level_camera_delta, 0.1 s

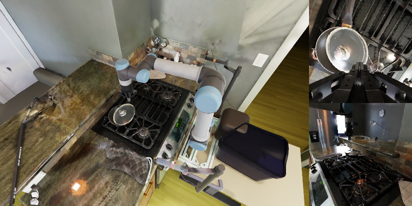R -179 794 715, 1 100 0, 100 -1 -1, 1. Camera 1072, 0 76 65, 100 0 0

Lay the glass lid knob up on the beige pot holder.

R488511497501500495540
